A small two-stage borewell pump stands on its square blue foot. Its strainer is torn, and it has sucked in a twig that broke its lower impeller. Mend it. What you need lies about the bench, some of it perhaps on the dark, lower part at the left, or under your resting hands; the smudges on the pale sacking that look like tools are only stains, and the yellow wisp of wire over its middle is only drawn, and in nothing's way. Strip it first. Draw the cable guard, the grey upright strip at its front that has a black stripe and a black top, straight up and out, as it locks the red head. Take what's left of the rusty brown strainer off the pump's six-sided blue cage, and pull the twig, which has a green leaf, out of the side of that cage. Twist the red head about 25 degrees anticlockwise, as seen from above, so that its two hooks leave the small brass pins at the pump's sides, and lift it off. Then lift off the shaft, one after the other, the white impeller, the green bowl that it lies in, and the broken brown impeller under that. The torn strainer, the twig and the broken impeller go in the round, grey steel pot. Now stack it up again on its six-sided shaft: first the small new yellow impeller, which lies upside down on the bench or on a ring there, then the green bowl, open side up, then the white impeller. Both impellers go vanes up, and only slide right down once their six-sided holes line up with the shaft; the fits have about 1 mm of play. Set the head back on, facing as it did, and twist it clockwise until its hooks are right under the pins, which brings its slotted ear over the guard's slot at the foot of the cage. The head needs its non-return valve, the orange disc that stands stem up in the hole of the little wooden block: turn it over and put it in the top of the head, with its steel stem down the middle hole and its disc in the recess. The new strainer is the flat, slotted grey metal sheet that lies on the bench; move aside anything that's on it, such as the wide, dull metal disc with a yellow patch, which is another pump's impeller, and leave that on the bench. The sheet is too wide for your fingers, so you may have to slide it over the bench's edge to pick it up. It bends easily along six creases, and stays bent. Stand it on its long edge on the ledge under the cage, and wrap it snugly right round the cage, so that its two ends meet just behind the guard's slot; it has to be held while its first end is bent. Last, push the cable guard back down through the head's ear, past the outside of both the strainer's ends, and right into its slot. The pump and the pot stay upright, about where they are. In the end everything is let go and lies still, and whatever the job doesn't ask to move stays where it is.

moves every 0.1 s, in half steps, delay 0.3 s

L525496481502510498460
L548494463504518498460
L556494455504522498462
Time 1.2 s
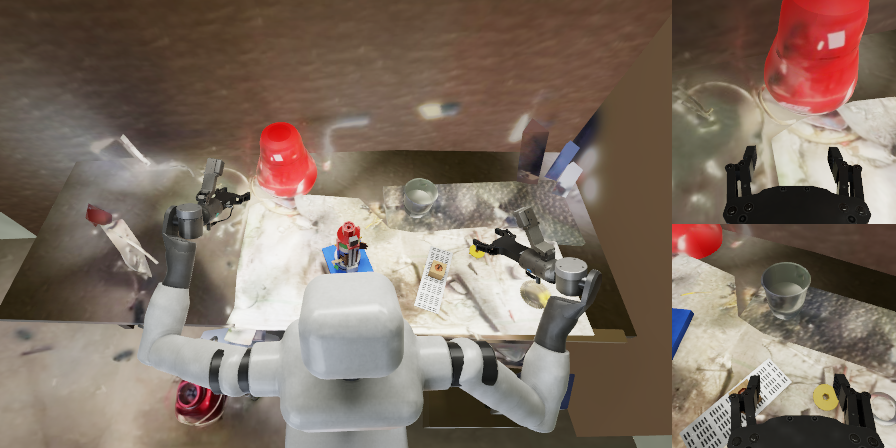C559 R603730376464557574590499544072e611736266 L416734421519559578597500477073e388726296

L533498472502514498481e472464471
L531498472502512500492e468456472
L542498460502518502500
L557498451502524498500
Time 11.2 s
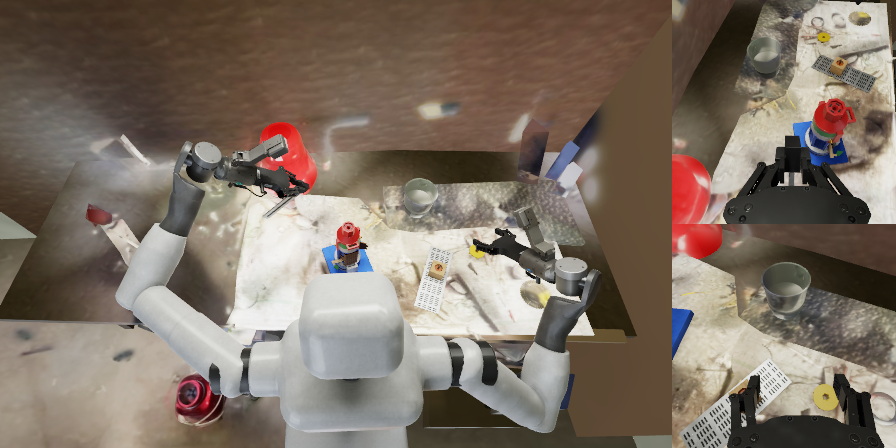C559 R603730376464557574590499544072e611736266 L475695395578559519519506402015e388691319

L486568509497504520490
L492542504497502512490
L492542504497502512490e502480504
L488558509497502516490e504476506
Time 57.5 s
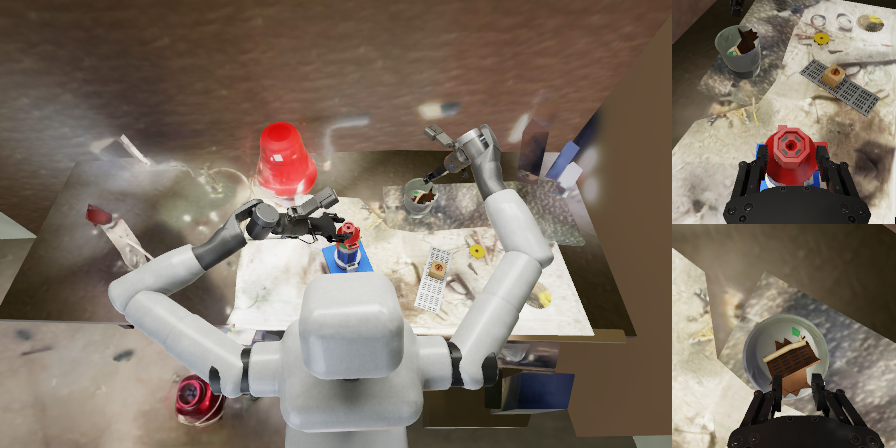C559 R574742437481593532585499553029e602683340 L505725379578557527532501405049e386689316

L512512505
L510510503
L506506502500500500460
L502504502500500500460
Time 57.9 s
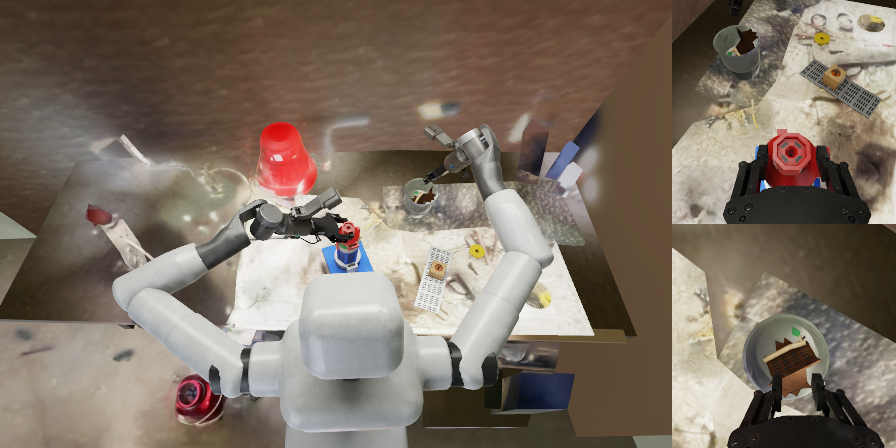C559 R574742437481593532585499553029e602683340 L507726380578557527532501405049e387690318

L500504502500500500463
L500504500498500500465
L500504500498500500465
L500504500500500502465
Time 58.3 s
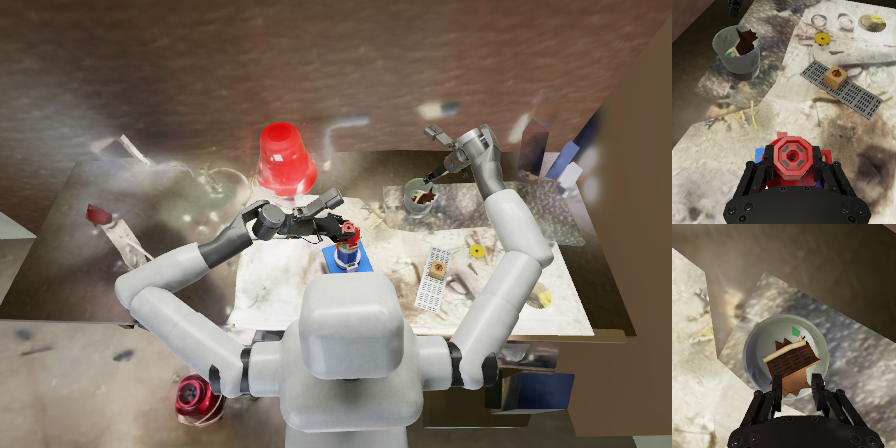C559 R574742437481593532585499553029e602683340 L508727381578557527532501405036e388690319

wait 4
L500502502500482500490
L498502502498466500490
L498502498498464500490
L498502498500462500490
L500502496500462500490
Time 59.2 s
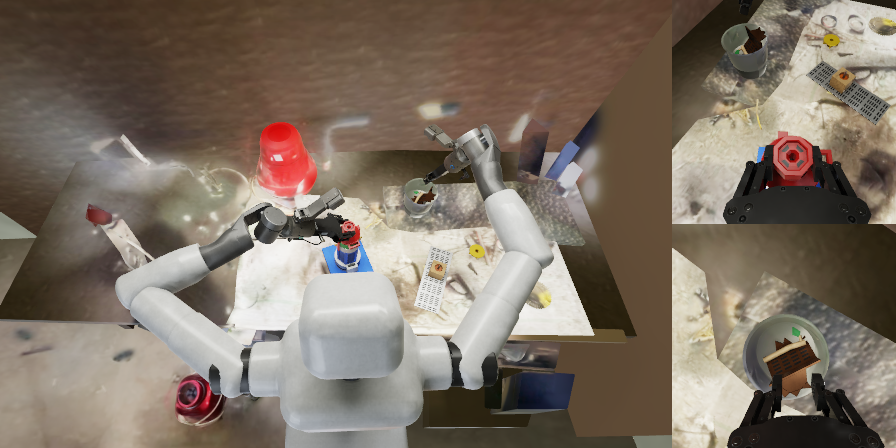C559 R574742437481593532585499553029e602683340 L508727381576557531538501407036e388691319

L500502496500464500490
L502490496500480500490
L504478496
L502480500
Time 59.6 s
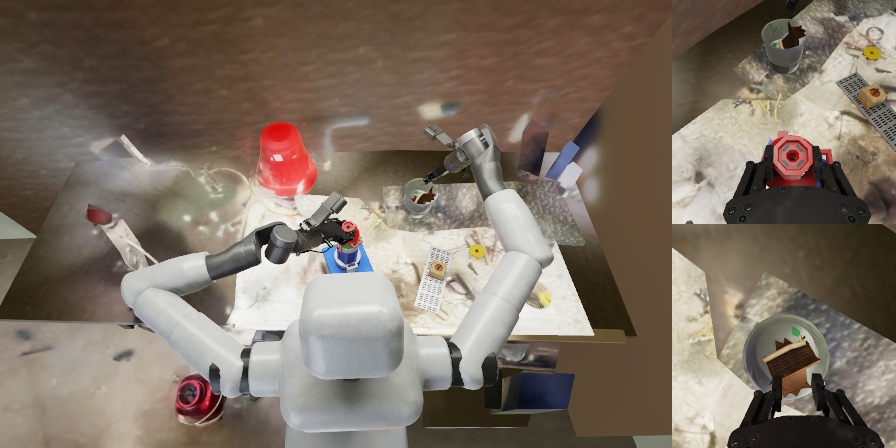C559 R574742437481593532585499553029e602683340 L507727382563558552563501422036e389693320

L502488502e500508500
L502494502e500510500
L502496502
hold
